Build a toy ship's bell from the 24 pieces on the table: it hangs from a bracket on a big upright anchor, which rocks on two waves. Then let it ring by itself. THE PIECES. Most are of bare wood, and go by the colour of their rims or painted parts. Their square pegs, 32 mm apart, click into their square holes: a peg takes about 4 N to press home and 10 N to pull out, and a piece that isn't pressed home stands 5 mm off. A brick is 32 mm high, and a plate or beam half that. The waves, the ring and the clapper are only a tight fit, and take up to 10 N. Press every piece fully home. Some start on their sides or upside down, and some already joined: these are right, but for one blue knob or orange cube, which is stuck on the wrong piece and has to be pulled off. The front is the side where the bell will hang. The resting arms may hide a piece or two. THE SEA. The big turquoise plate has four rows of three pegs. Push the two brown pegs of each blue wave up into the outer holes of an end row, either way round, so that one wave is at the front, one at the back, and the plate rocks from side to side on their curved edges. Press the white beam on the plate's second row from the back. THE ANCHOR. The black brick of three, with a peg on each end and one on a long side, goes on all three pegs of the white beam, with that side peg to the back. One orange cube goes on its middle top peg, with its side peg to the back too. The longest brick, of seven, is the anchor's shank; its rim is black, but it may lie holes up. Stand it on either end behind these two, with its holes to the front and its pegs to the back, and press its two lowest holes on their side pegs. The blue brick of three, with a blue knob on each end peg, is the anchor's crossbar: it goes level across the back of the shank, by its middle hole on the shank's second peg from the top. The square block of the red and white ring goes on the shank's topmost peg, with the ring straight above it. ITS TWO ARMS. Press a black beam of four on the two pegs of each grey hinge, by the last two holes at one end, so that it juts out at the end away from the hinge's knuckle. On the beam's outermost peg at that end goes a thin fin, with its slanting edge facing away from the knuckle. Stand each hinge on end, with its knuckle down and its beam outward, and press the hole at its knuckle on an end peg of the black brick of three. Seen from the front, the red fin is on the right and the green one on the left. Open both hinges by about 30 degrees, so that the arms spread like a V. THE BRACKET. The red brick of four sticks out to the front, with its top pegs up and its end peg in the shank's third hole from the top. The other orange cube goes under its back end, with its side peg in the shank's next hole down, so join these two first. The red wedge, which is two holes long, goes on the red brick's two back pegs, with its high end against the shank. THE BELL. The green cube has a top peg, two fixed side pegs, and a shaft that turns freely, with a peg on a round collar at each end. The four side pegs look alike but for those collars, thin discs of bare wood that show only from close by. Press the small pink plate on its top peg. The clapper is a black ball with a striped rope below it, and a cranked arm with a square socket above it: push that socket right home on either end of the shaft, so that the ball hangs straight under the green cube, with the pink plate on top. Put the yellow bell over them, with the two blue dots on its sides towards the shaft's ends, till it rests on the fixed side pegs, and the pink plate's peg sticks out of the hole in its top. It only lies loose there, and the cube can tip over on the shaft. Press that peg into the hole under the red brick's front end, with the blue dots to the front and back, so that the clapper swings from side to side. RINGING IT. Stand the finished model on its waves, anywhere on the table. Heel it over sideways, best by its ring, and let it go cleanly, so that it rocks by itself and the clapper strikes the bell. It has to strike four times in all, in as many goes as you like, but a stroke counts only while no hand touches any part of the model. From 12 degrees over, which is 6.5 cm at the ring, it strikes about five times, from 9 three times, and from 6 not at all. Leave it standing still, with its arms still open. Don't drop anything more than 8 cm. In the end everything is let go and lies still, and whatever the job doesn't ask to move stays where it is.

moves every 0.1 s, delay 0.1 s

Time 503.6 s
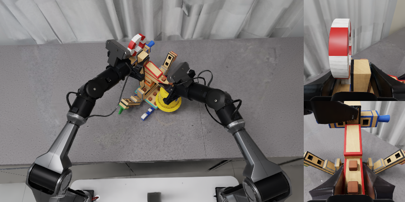C565 R505673353434548557565499576031 L489656370562526574576503435048

R502501500 L505503498498501498490
R502501500 L505503498498501498490
R502502500 L505503498
R502502500 L504503498498500498490
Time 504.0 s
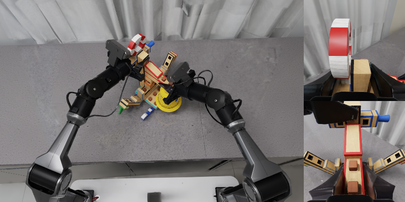C565 R505673353434548557565499576031 L489656370562526574576503435048

R502502500 L504503498
R502501500 L504502498
R502502500 L504502499
R501502500 L503502499
L503502499
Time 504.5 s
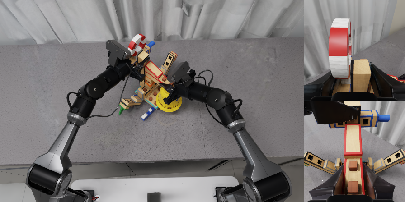C565 R505673353434548557565500576031 L489656370562526574576503435048

L503502499
L503502499
L502501499
L502501499
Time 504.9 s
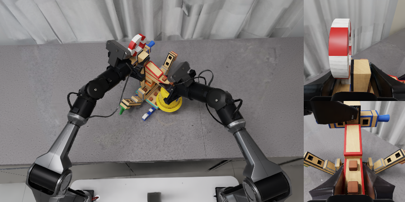C565 R506673353434549557565499576031 L489656370562526574577502436048

L502501499
L502501498
L502501498
R497499501502500502490 L507502494499503500490
R495498503503499503490 L513503489498505500490
R492495506503500504490 L522505480496509500490
R489491508503501505490 L531508471494513500490
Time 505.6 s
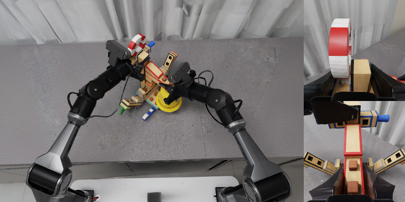C565 R506673353433548557565499576031 L489656371562526574577502436048

R489490509503501506490 L534509468494514500490
R489489510503502506490 L537509465493515500490
R490489510501502507490 L535509467493514500490
R491488509499502508490 L533509468493514500490
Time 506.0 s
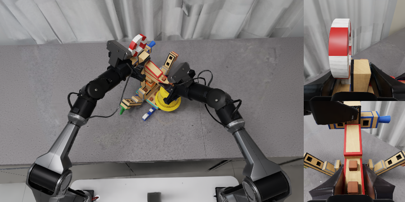C565 R505673353433546558565499576031 L489656370562526574576503435048

R491489508501502506490 L534509468493514499490
R491488508503502505490 L534509468493514499490
R491488508504502503490 L534509468493514500490
R491488508505503502490 L534509468493514500490
R491488508502502505490 L534509468493514500490
